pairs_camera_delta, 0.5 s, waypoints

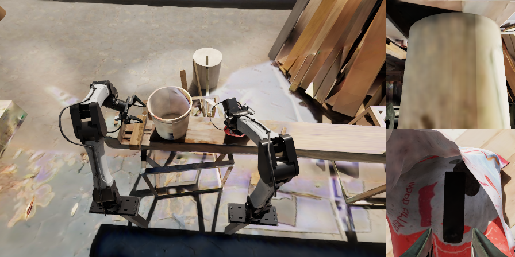R 223 -14 987, 30 7 95, 74 62 -27, 34. L -263 -77 1002, 84 31 44, 3 -84 54, 98. Camera 925, 1 -54 -84

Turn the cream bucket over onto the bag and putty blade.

R: position x=-33 y=-29 z=-56 rotation rx=+4.0 ry=-11.3 rz=+4.7 grip=+5 | L: position x=+0 y=+0 z=+0 rotation rx=+0.0 ry=+0.0 rz=-0.1 grip=+1
